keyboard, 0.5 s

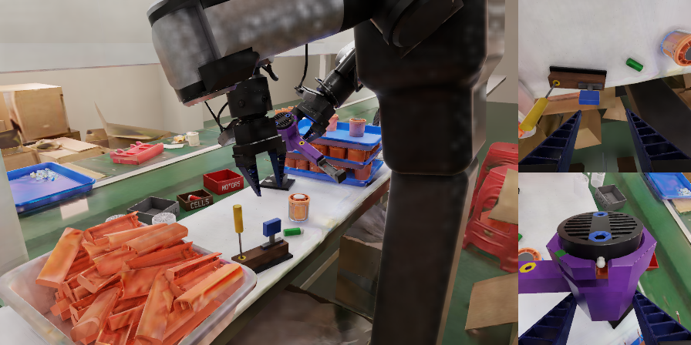R 88 267 1019, -70 68 -22, -53 -28 80, 68. L 18 289 711, 17 98 -12, 70 -4 71, 63. Camera 439, 0 34 94, 100 1 0

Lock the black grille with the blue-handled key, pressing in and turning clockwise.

R> x42 L> a4 f12 s25 k2 e7 j1 x2
